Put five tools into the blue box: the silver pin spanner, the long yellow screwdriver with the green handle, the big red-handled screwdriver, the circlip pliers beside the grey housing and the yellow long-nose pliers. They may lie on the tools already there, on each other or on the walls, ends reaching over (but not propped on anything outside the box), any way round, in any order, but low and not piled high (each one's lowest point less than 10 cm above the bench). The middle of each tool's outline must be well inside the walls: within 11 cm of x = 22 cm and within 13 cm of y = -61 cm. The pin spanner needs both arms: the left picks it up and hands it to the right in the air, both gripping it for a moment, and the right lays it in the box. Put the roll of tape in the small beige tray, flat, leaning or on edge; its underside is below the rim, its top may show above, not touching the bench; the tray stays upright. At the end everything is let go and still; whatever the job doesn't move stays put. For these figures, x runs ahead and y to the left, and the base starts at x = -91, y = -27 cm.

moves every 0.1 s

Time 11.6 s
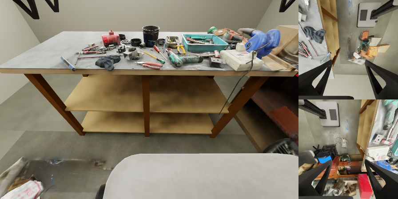C546 R602513347500600500499500600090e575479262 L427513346500600501501501400089e455479261

B519498501
B519498501
B519498501
B519498501
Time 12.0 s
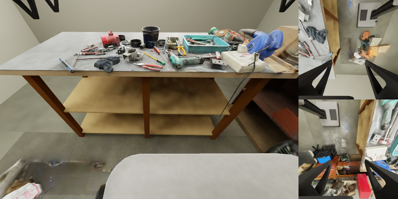C546 R603515352500600500500500600090e576480267 L428515351500600501500501400089e456481266

B519498501
B519499500
B519499501
B519498501
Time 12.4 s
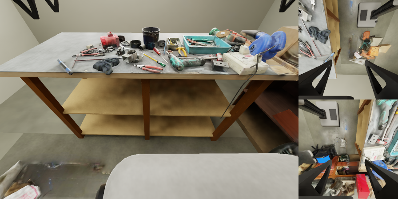C545 R603516350500600500499500600090e576481265 L428516349500600501500501400089e456481264

B519498501
B519498501
B519498501
B519498500
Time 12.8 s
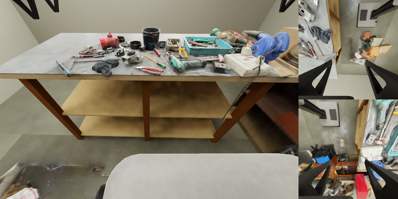C545 R602516349500600500500500600090e575481264 L427516349500600501500501400089e455481263

B518498500
B518498501
B518498501
B519498501
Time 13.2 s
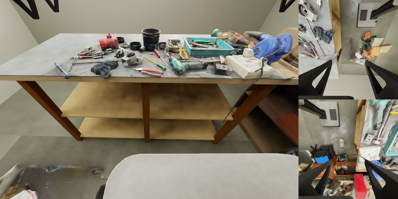C546 R601514352500600500500500600090e574479267 L426514352500600501500501400089e454479267

B519498500
B519499500
B519499501
B519498501
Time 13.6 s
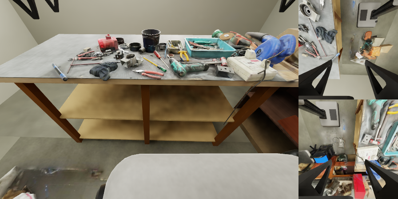C545 R601517353500600500501500600090e574483268 L427517354500600501499501400089e454483269

B519498501
B519498501
B519498500
B519498500
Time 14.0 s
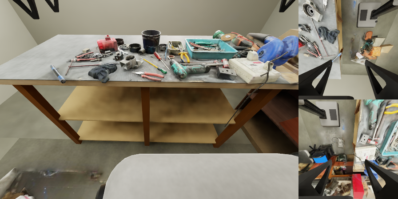C546 R601517350500600500500500600090e574482265 L427517351500600501500501400089e454482265

B519498501
B519498501
B518498501
B518498501
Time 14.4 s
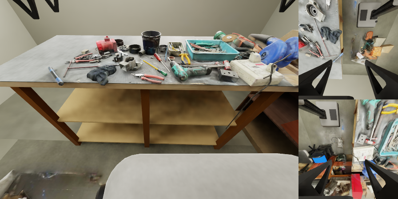C545 R599519348500600500500500600090e571484263 L424519349500600501499501400089e451484264

B518498501
B519499500
B519499500
B519499501
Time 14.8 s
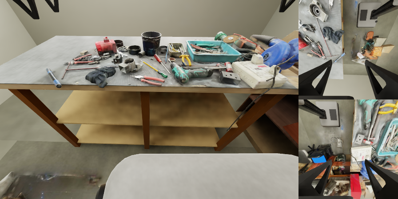C546 R604514350500600500500500600090e577479265 L429514350500600501500501400089e456479265

B519498501
B519498501
B519498501
B519498501
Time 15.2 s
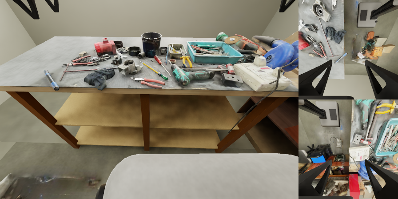C546 R603517350500600500500500600090e576482265 L428517350500600501500501400089e456482265

B519498500
B519498500
B519498501
B519498501
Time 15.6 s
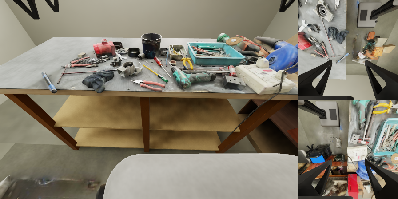C545 R603515351500600500500500600090e576481266 L428515352500600501500501400089e455481266

B519498501
B519498501
B519498501
B518498500
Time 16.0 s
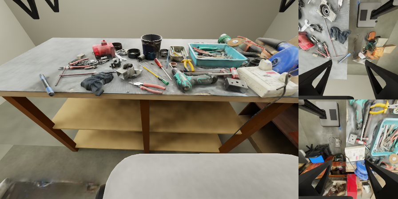C546 R602516349500600500499500600090e576482264 L428516348500600501501501400089e455482263

B518498500
B518498501
B519499501
B519499501
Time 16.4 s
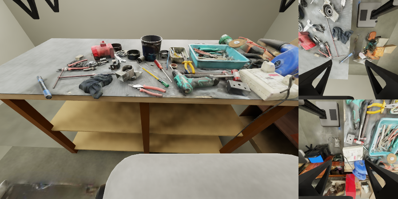C545 R601516351500600500500500600090e574482266 L427516351500600501500501400089e454482265

B519498501
B519498501
B519498500
B519498500
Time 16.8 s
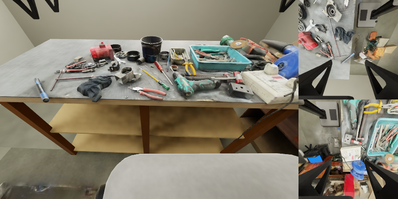C546 R602515345500600500500500600090e575480260 L428515345500600501500501400089e455480260

B519498501
B519498501
B519498501
B519498501
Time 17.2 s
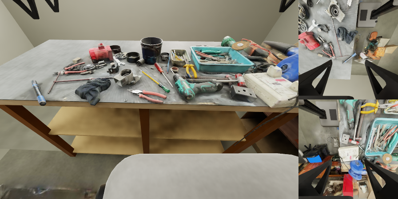C545 R603514351500600500500500600090e576480266 L428514350500600501500501400089e456480265

B519498501
B519498500
B519499500
B519499501
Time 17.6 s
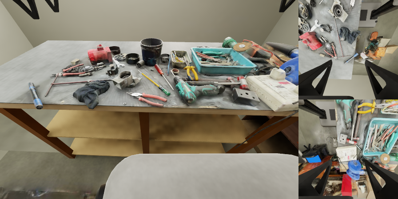C545 R602517352500600500500500600090e575482267 L428516352500600501500501400089e455482266

B518499501
B518498501
B518498501
B519498501
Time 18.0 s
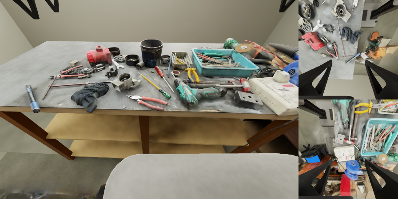C546 R606516350500600500500500600090e579481265 L431516349500600501500501400089e458481264

B519498501
B519498500
B519498500
B519498501
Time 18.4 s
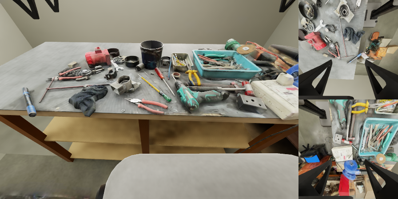C545 R602517350500600500500500600090e575482265 L428517350500600501500501400089e455482265

B519498501
B519498501
B519498501
B519498501
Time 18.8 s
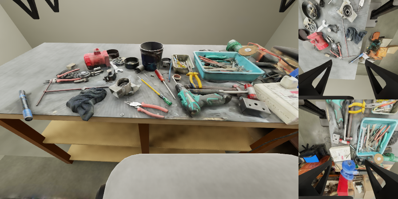C546 R602520348500600500501500600090e573485263 L427520350500600501499501400089e453485265

B519498501
B519498500
B519498500
B519499501
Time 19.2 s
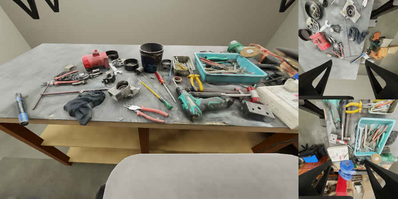C545 R602512349500600500500500600090e575477264 L428512349500600501500501400089e455477264

B518499501
B518499501
B518498501
B519498501
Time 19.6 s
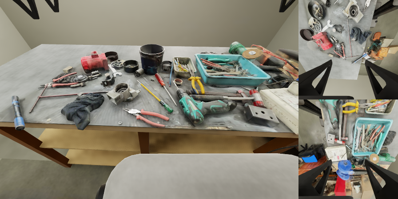C546 R604516350500600500500500600090e576482265 L429516351500600501500501400089e456482265

B519498501
B519498500
B519498500
B519498501
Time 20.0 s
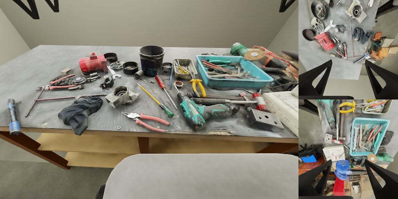C546 R605515349500600500500500600090e577480264 L430514349500600501500501400089e457480264

B519498501
B519498501
B519498501
B519498501
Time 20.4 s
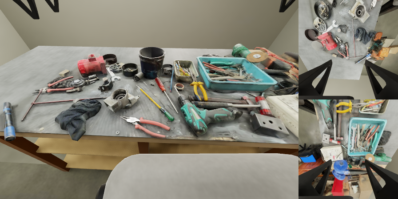C544 R601517353500600500500500600090e574482268 L426517353500600501500501400089e454482268

B519498500
B519498501
B519498501
B518499500
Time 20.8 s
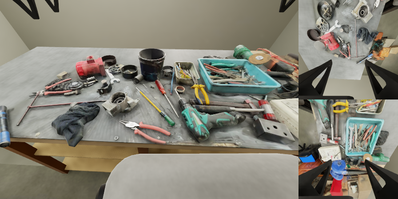C545 R604518351500600500500500600090e578484266 L430518350500600501500501400089e457484265

B518499500
B513499501
B509499500
hold
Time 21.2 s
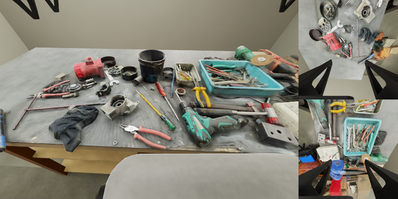C546 R602516350500600500500500600090e574481265 L427516350500600501500501400089e454481265

hold
hold
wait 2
L505511506500506501494
L511524512500512501494
